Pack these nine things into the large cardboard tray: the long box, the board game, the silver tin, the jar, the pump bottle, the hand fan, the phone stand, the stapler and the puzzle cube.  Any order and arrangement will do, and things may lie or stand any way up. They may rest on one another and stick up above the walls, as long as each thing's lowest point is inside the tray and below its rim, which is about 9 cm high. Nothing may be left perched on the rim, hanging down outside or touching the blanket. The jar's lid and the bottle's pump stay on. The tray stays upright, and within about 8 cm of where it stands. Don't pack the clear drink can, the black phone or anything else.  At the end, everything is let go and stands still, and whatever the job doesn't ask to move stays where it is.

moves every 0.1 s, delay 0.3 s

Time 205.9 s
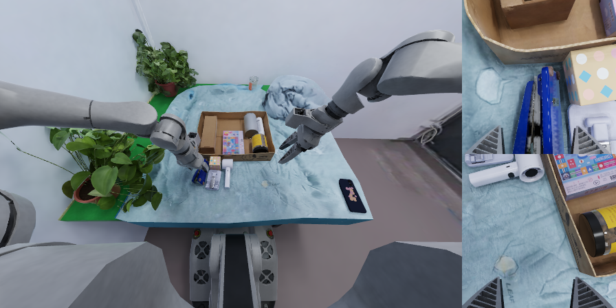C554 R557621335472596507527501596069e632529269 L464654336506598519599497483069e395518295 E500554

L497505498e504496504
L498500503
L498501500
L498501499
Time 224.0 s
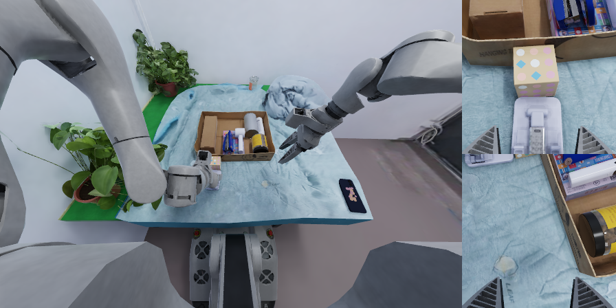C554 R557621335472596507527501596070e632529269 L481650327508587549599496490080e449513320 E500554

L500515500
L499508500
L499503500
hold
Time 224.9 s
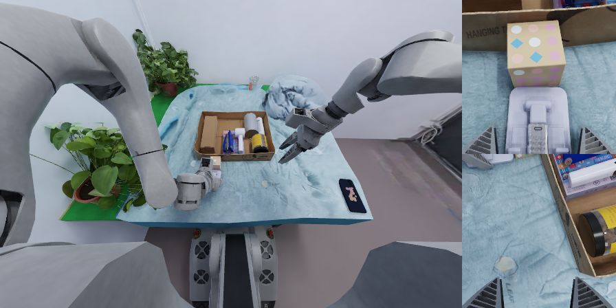C554 R557621335472596507527501596070e632529269 L481661327508587549599497490082e452523321 E500554

L500500500500500500489
L500500500500500500489
L500500500500500500489
L500500500500500500495
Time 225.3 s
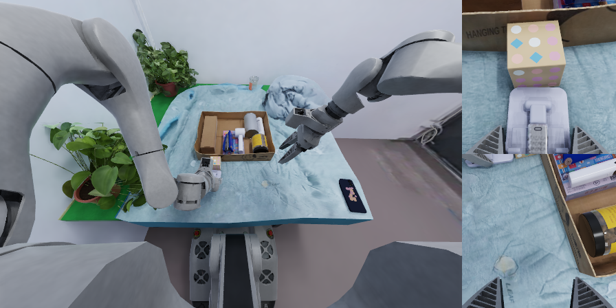C554 R557621335472596507527501596070e632529269 L481661327508587549599497490066e452523321 E500554

L500500500500500500495
L500500500500500500495
L500500500500500500505
hold
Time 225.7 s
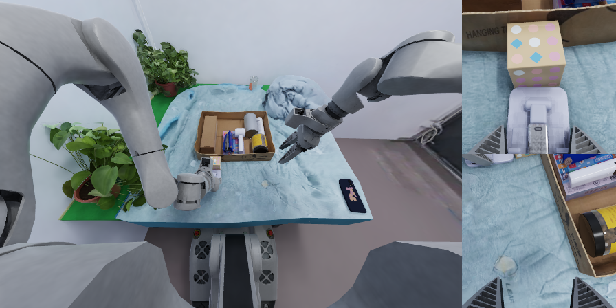C554 R557621335472596507527501596070e632529269 L481661327508587549599497490064e452522321 E500554

hold
L500493499
L500487498
L500470496
L501455495
L502441497501499499500
L501434498e491430482
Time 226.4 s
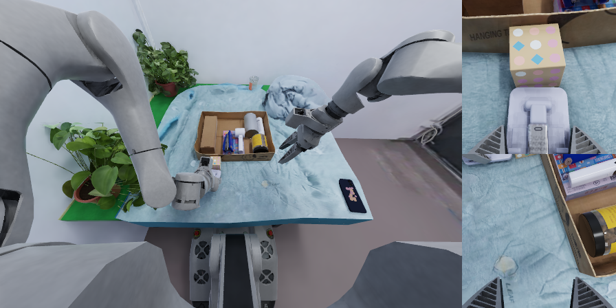C554 R557621335472596507527501596070e632529269 L481658326508587549599497489064e452518320 E500554

L504442509501499500500e482429475
L510450522502499499500
L514468540
L518481552502498499500
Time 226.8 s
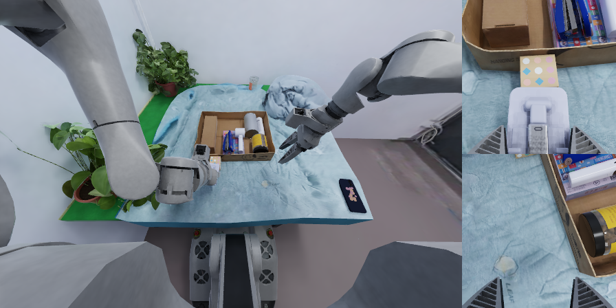C554 R557621335472596507527501596070e632529269 L481634325507587549600497491064e446496315 E500554

L519490563502498500500e496486491
L520496565501498500500e504494497
L521497567
L520500564501499500500
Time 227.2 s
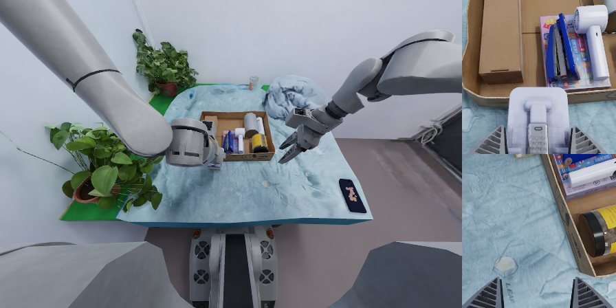C554 R557621335472596507527501596070e632529269 L487625344506586550600497494064e438482308 E500554

L520501563
L521502562501499500500e508522514
L521502562e509527515
L518505561500498500500
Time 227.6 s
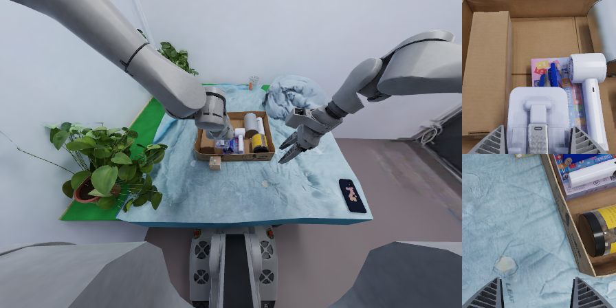C554 R557621335472596507527501596070e632529269 L495624368505585552600497496064e440483309 E500554

L520504562
L523504561500499500500
L522510557e527541514
L521517552500499500500e528549513
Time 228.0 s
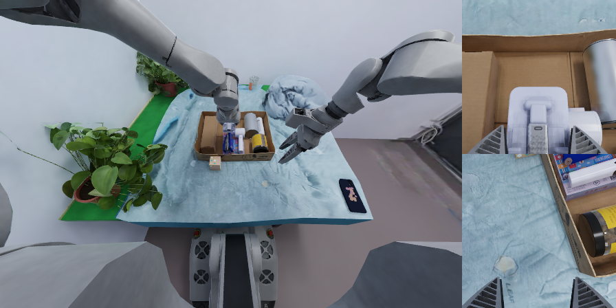C554 R557621335472596507527501596070e632529269 L502624394504584553600496498064e446492314 E500554

L509540536
L510552523
L509558509
L506559501
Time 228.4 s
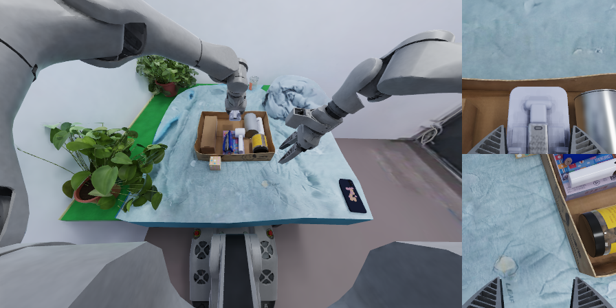C554 R557621335472596507527501596070e632529269 L510627418504584555600496500064e457507318 E500554

L504547497e511540498
L504534496e507530497
L500524495
L502516496
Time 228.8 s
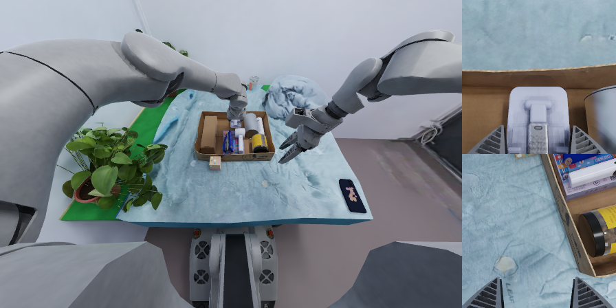C554 R557621335472596507527501596070e632529269 L512648424504584555600496500064e468525318 E500554

L502508498
L502503499
L502500499
L502500499
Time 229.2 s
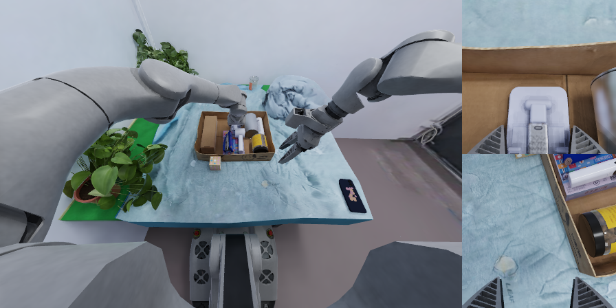C554 R557621335472596507527501596070e632529269 L512655423503584554600496501064e470532318 E500554

L502501499
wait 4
L500500500500500500514
L500500500500500500511
L500500500500500500507
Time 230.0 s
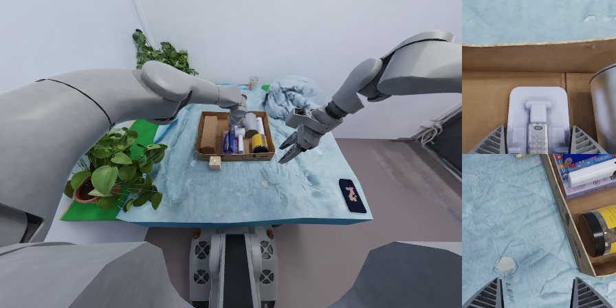C554 R557621335472596507527501596070e632529269 L512656422503584554600496500064e471533317 E500554

hold
hold
hold
L500493500
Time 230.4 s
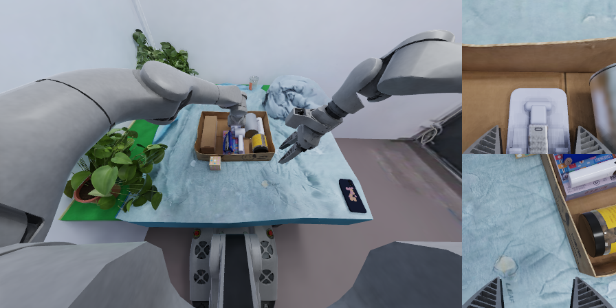C554 R557621335472596507527501596070e632529269 L512656422503584554600496500074e470532318 E500554

L500485500
L499466501
L499450502499499500500
L497447500
L495453494498500500500e474467503
L489470477497500499500e462471503
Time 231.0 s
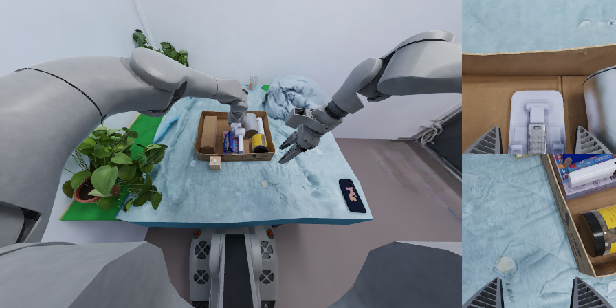C554 R557621335472596507527501596070e632529269 L513645422503585553600497499074e465525319 E500554

L480486463497500500500
L475494448496499500500
L472496440496498499500
L471498436496499499500
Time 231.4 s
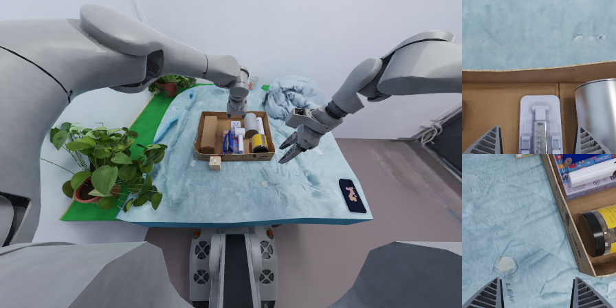C554 R557621335472596507527501596070e632529269 L510634415504586550600497498074e456514320 E500554

L472498436496499499500
L472496437496499500500
L472496437496499500500e468480485
L473499437496499499500e472481484
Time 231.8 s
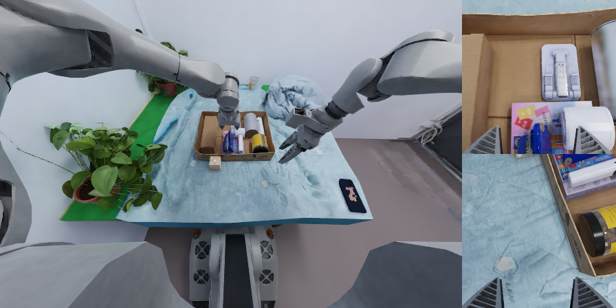C554 R557621335472596507527501596070e632529269 L500634390503589545600497499074e437506318 E500554

L477498438496499499500
L481509447497499499500
L482520456498499499500
L488520470e501501501
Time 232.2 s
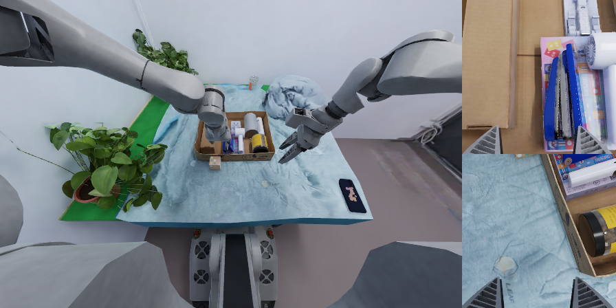C554 R557621335472596507527501596070e632529269 L488636360503593538600497499074e424501312 E500554

L494515481498499500500e511495504
L501503496
hold
hold
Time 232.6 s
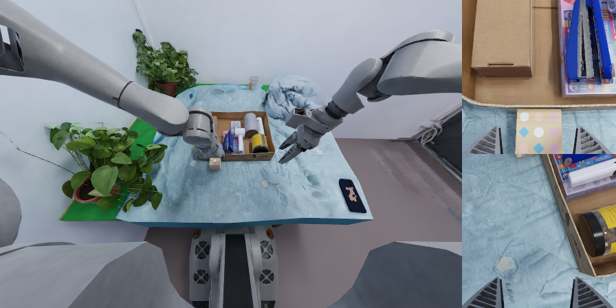C554 R557621335472596507527501596070e632529269 L482643348503594535600497500074e419502311 E500554

hold
hold
hold
hold
hold
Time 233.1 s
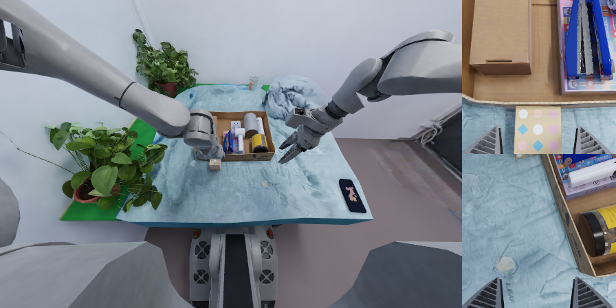C554 R557621335472596507527501596070e632529269 L482643347503594535600497500074e422501312 E500554

L500504500
L500507501
L500516503e516501507
L500522506e522503509
L500520508
L500518506
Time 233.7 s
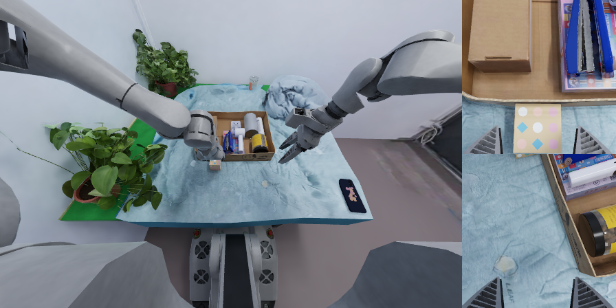C554 R557621335472596507527501596070e632529269 L482646347503594535600497500074e423502312 E500554

L500515504
L500511503e514501504
L500506503e512497503
L501500504
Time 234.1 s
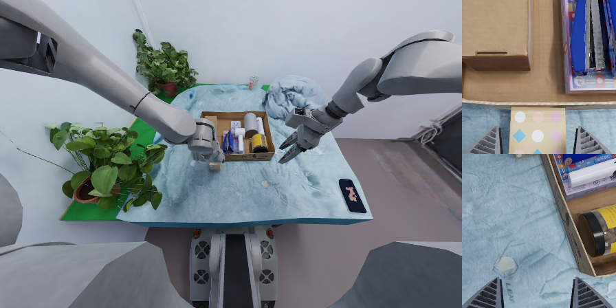C554 R557621335472596507527501596070e632529269 L482653349503594535600497500074e429504315 E500554

L500499503
L500499503
L500499502
L500500502
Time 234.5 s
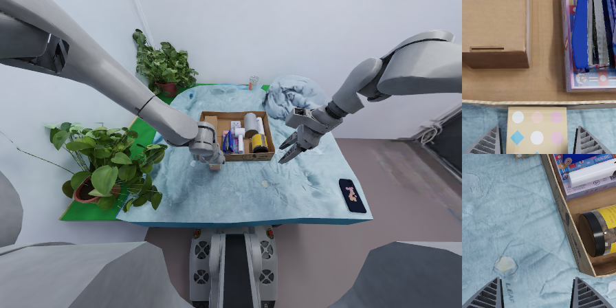C554 R557621335472596507527501596070e632529269 L483655349503594535600497500074e432504316 E500554

hold
hold
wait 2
L500500500500500500495
L500500500500500500495
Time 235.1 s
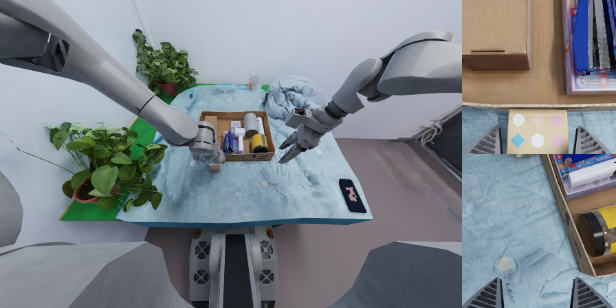C554 R557621335472596507527501596070e632529269 L482655349503594535600497500074e432504316 E500554

L500500500500500500489
L500500500500500500489
L500500500500500500489
L500500500500500500489
L500500500500500500495
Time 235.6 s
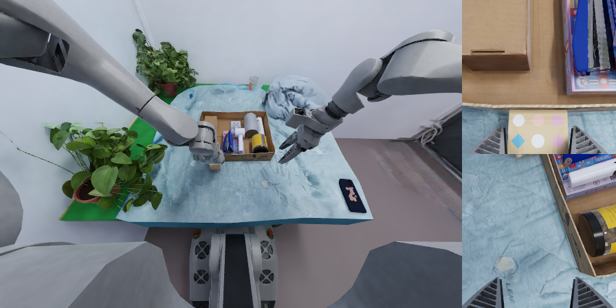C554 R557621335472596507527501596070e632529269 L482655349503594535600497500064e432504316 E500554

L500500500500500500495
L500500500500500500495
L500500500500500500505
hold
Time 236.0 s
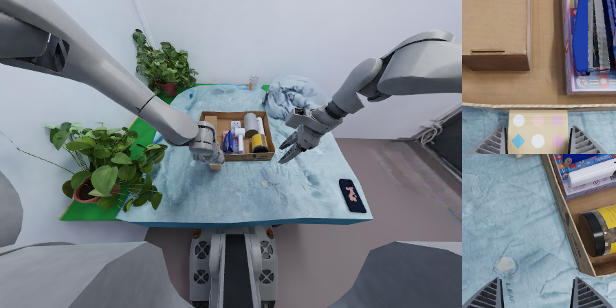C554 R557621335472596507527501596070e632529269 L482655349503594535600497500063e432504316 E500554

hold
L500492499
L500485497
L500466495
L499452493
L500438497
L500432499502500500500
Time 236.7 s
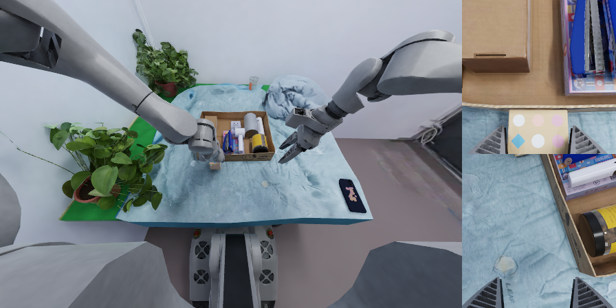C554 R557621335472596507527501596070e632529269 L483649348503594535600497500063e430498313 E500554

L503442515
L505455527
L506474548
L508487562502500500500
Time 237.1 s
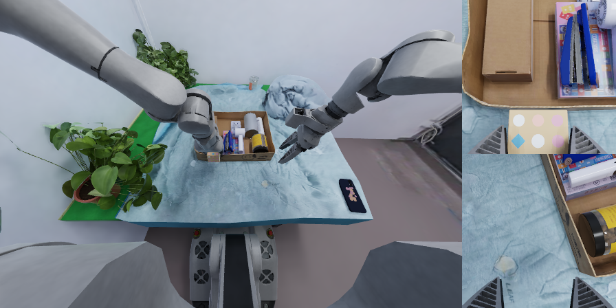C554 R557621335472596507527501596070e632529269 L483629348503593535600497500063e425486306 E500554

L510497567
L511502566
L512503567500500501500
L512504566e526531523
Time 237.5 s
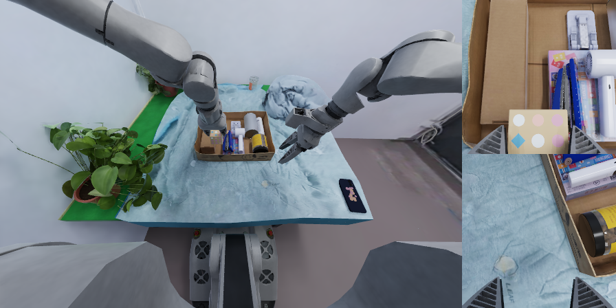C554 R557621335472596507527501596070e632529269 L487618368503592538600496500063e427482304 E500554

L513508564501500500500e526539523
L506517561
L507531547
L508542535
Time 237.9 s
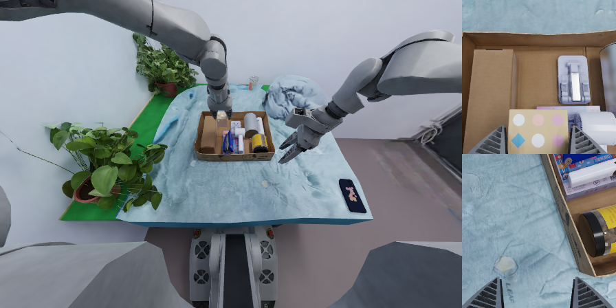C554 R557621335472596507527501596070e632529269 L492617397503592540600496500063e439490312 E500554

L506557517e523553512
L503565505e515554509
L498560495
L501543495
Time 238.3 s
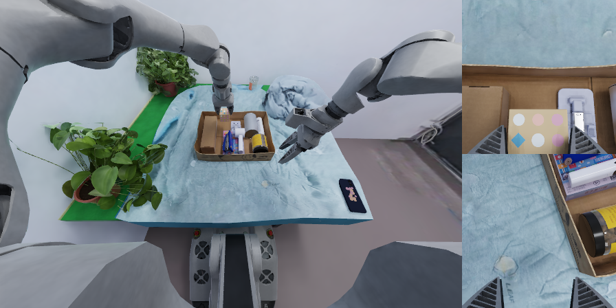C554 R557621335472596507527501596070e632529269 L495628416503591541600496501063e452506319 E500554

L501525499
L500517499
L499508499
L499503499
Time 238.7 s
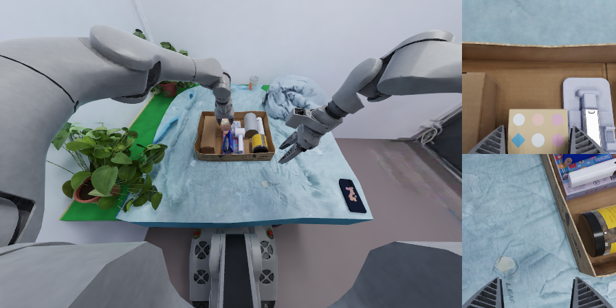C554 R557621335472596507527501596070e632529269 L495647417503592539600496501063e456521321 E500554

hold
hold
L499500501501500501514
L500500501500500500514
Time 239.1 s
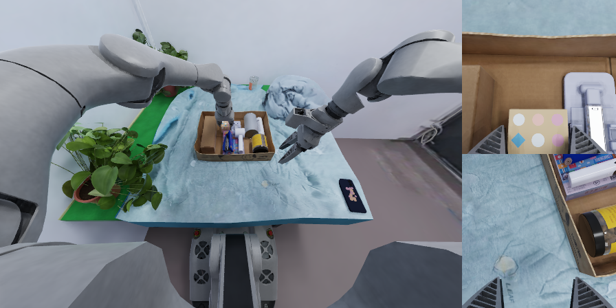C554 R557621335472596507527501596070e632529269 L495650416503592539600496501063e458523321 E500554

L499500500500500500510
hold
hold
L498499501
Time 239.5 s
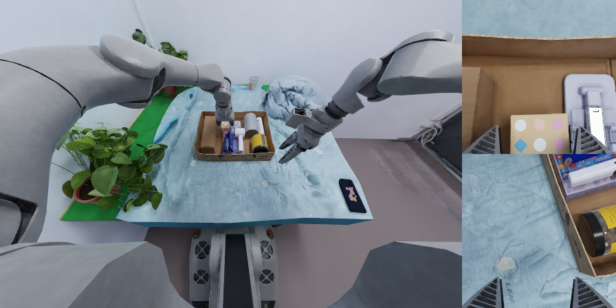C554 R557621335472596507527501596070e632529269 L495650417503592540600496501075e458523321 E500554

L498499501
L499493501
L500487501
L501472500
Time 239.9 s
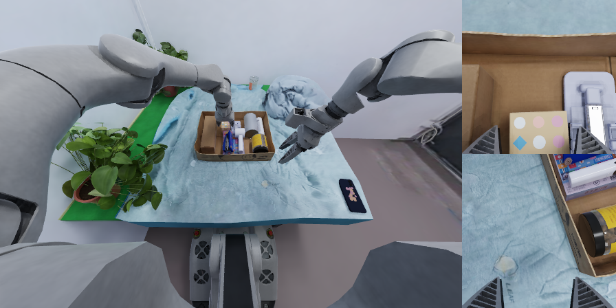C554 R557621335472596507527501596070e632529269 L495650416503592539600496501076e457523321 E500554

L503459498
L502453492
L501452485
L501457477
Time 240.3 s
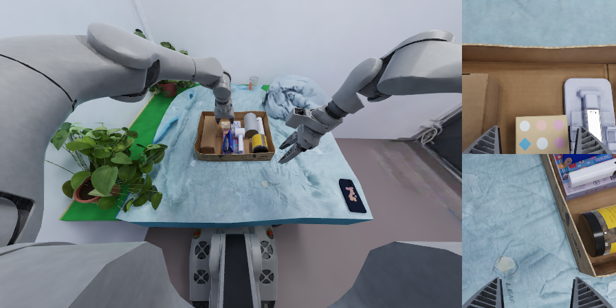C554 R557621335472596507527501596070e632529269 L495643417502592540600497501076e455518320 E500554

L501461472e464472491
L501473477e474481493
L500483485
L501492493
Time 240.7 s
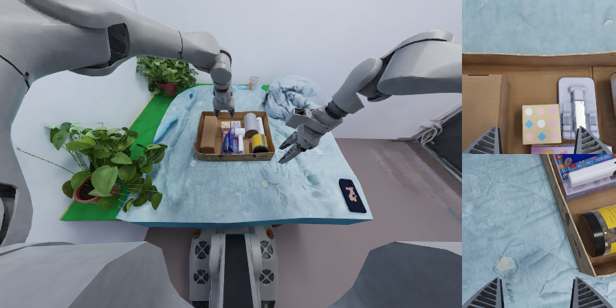C554 R557621335472596507527501596070e632529269 L495624408502592540600497500076e445505318 E500554

L501497497
L501499498
L501499498
L502500499
